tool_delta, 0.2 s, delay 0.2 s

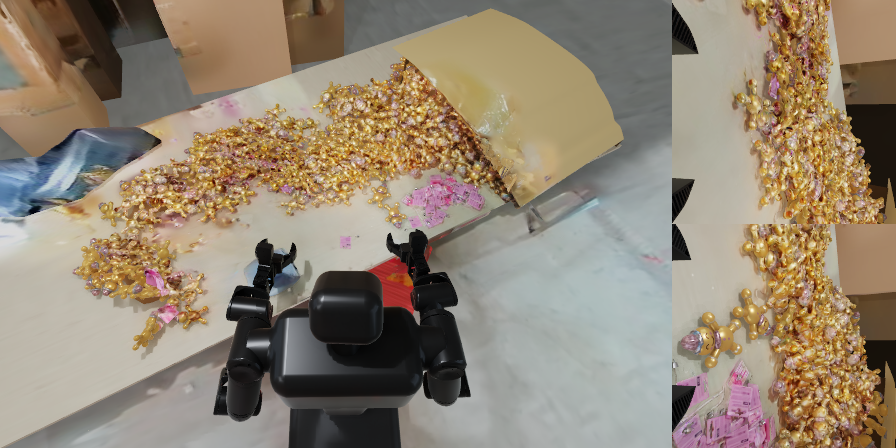R 235 1217 671, -15 38 91, 99 2 15, 94. L -218 1219 635, 16 37 92, 98 1 -18, 94. Camera 1346, -1 87 50, 100 1 0

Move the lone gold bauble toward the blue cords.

R503511558500471497486 L484500474491475508480
